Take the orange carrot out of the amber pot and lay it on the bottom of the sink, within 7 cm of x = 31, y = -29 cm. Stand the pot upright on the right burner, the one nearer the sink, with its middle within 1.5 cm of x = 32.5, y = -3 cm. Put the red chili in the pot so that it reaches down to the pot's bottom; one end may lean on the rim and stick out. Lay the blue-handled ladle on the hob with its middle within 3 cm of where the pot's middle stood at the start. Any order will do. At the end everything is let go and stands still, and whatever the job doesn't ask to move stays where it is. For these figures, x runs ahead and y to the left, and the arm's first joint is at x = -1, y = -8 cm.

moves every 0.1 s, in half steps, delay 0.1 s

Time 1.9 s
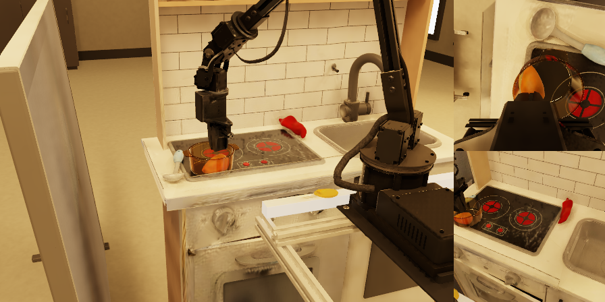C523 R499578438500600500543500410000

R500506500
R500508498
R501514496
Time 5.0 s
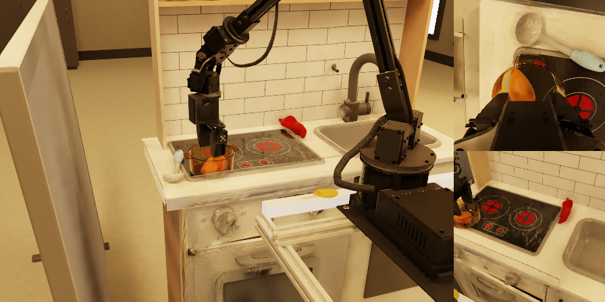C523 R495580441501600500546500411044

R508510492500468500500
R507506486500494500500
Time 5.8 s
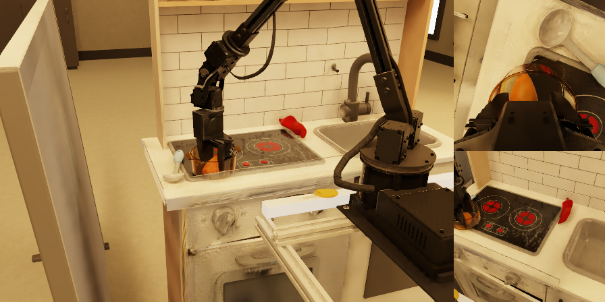C523 R497587440502600499562498422043

R498506500502500501477
R498502499502500501481
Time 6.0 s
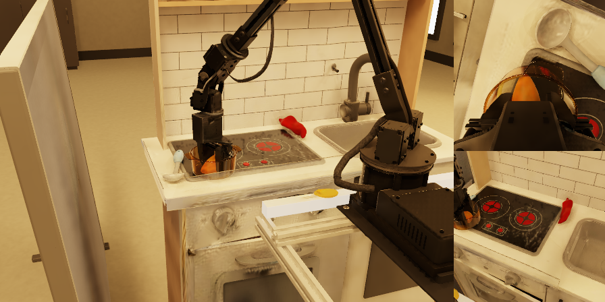C523 R497588440502600499562498422033

R498500499500500502489
R496502499500500502490
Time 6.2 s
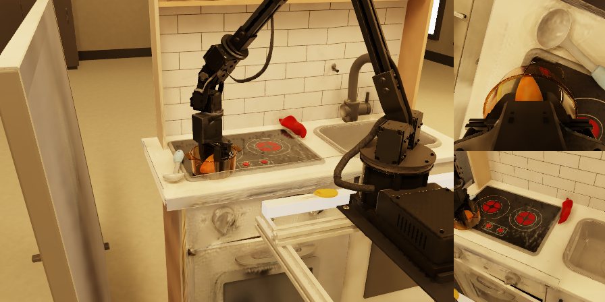C523 R497588440502600499562498422028

R498502499502500501491
R498500499502500501491
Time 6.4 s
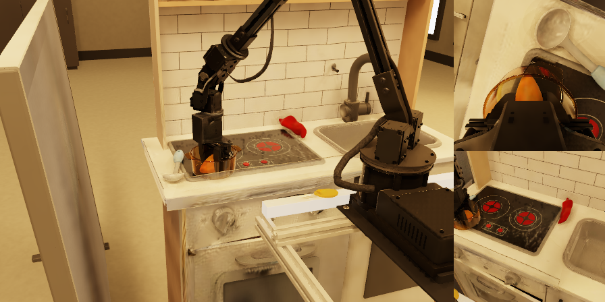C523 R497588440502600500562499422028

R500476500
R500450502
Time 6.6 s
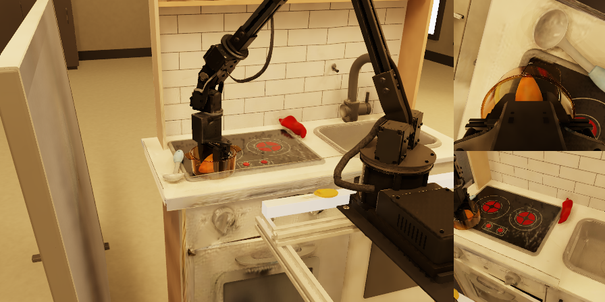C523 R496588440501600500562499422028

R500434502
R497426503
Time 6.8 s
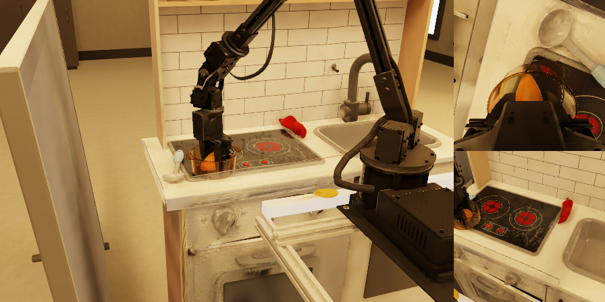C523 R497585440503600498562497422028

R495438503
R497454503
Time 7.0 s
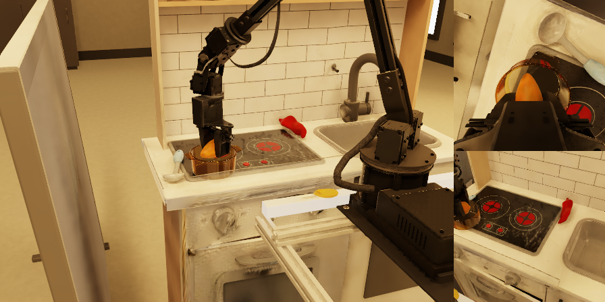C523 R497579440502600498562497422028

R499474502
R499486502
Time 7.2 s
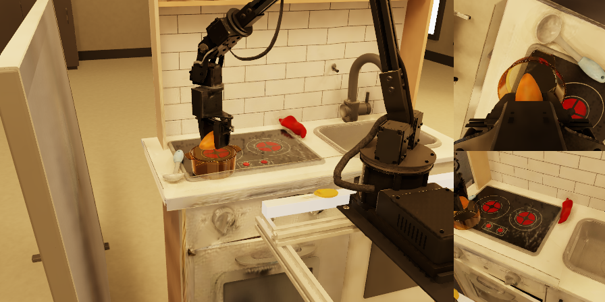C523 R497576440502600499562498422028

R498492500
R498492500
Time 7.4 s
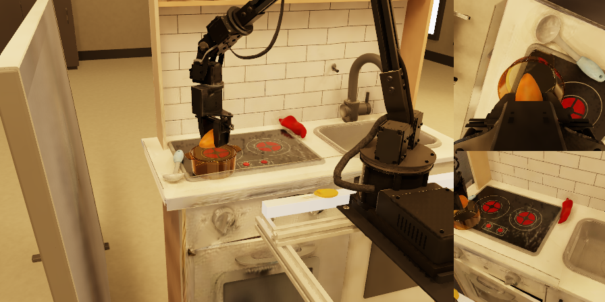C523 R497575440501600499562498422028

R498492500
R498494500
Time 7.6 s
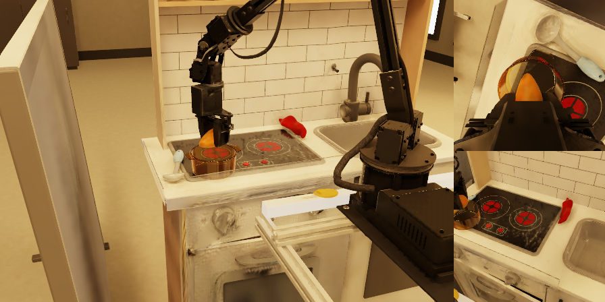C523 R497575440502600499562498422028

R500496500
hold
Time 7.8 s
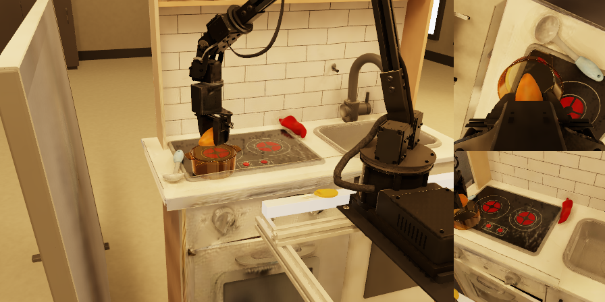C523 R496574440501600499562499422028

hold
hold
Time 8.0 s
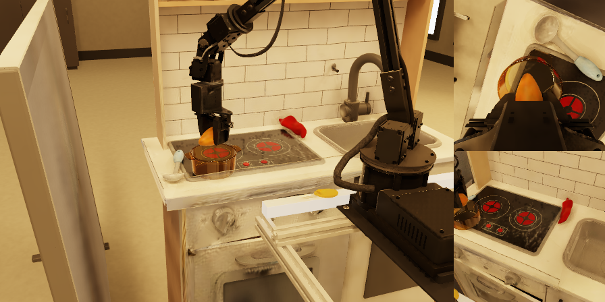C523 R496574440501600499562499422028

hold
R516504504500504498490
R529508509500508500490
R560506526500520500490
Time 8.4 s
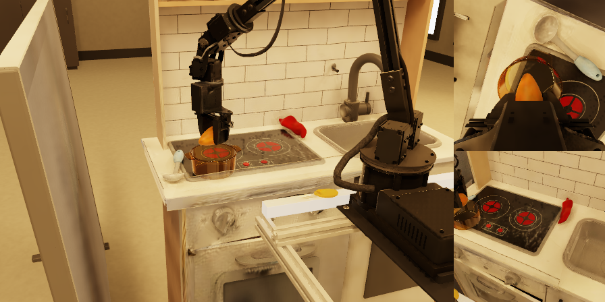C523 R497574440501600499562499421028

R590504539498530499490
R614502558500540500490
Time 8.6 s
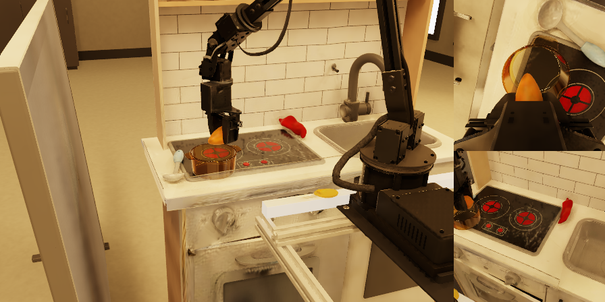C523 R503574442502600498556497417028

R628502564500546502490
R635500567500548502490
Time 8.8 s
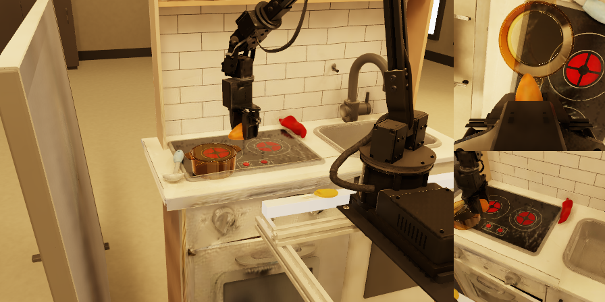C523 R513574447502600498545497411028

R637502568502550501490
R637504568502550501490
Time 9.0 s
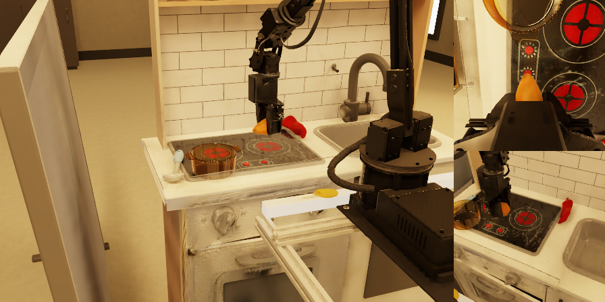C523 R525574454502600498532497405028

R640506565500550500490
R641506567500548500490
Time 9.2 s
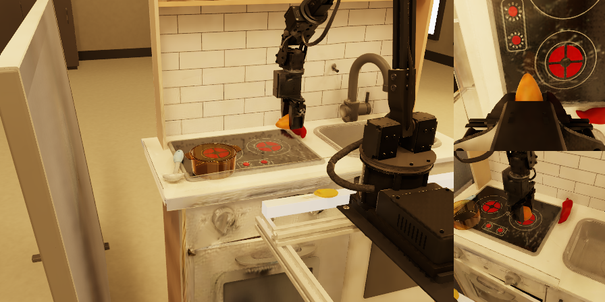C523 R537574460501600498518498402028

R641504567500548502490
R641510561498550500490
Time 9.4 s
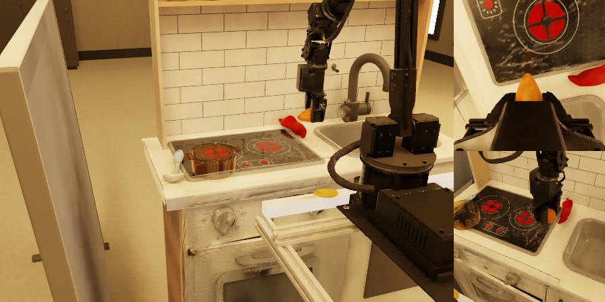C523 R549573467500600501504501400028

R645512558498550500490
R631544553498544500490
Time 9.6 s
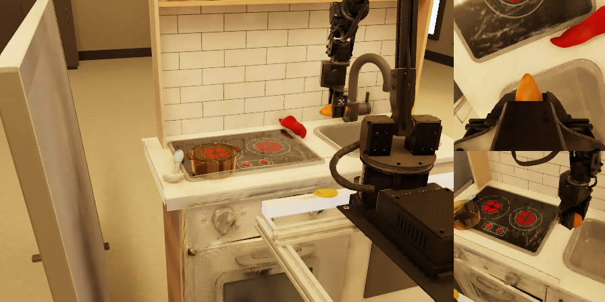C523 R562573474501600501489501401028

R620574550496542501490
R576614524494526501490
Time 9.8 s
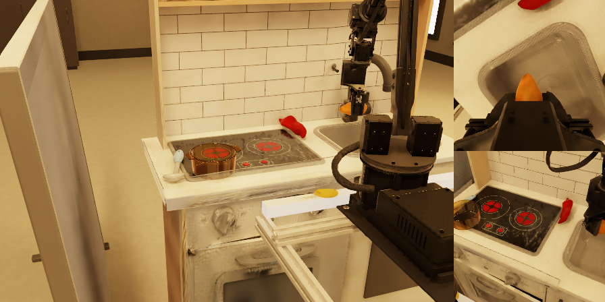C523 R573576480501600501476502403028

R538638503496510501490
R513622493494504501490
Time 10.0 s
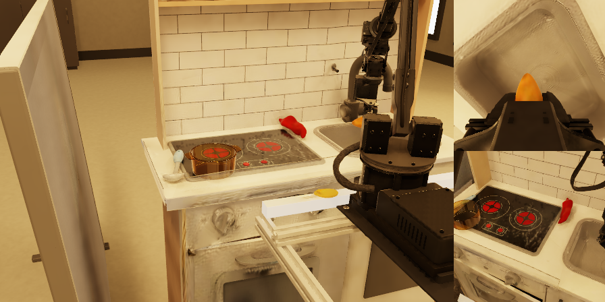C523 R580586482501600501469501405028

R502600493494502501490
R499570496
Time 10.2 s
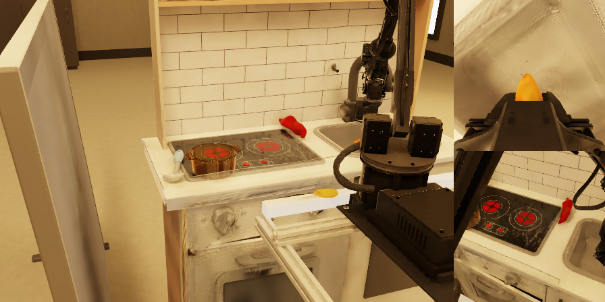C523 R581597481501600499468499405028

R500550498
R500528500500500502525
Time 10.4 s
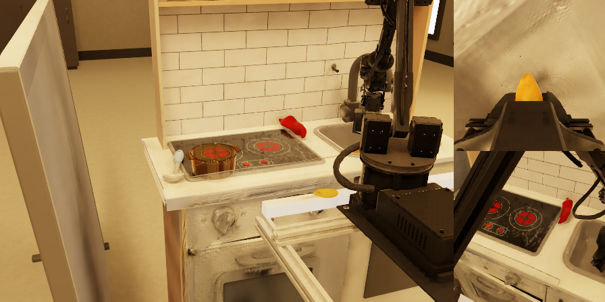C523 R581602481501600498468498405028

R500516500500500500525
R500508502500502500517
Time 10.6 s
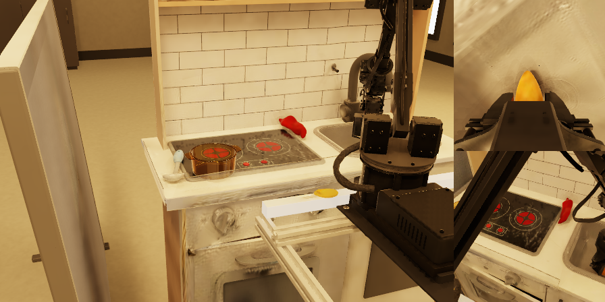C523 R581604481501600498468498405041

R498508500
R498508500
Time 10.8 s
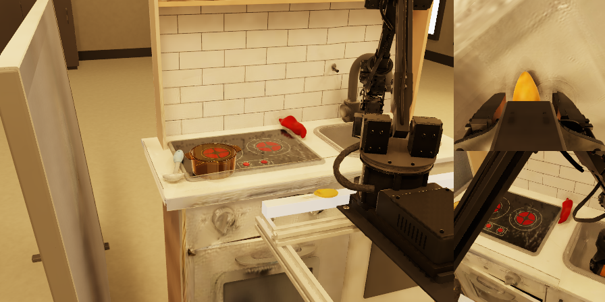C523 R581604482501600498469498405051

R498508499
R500506500
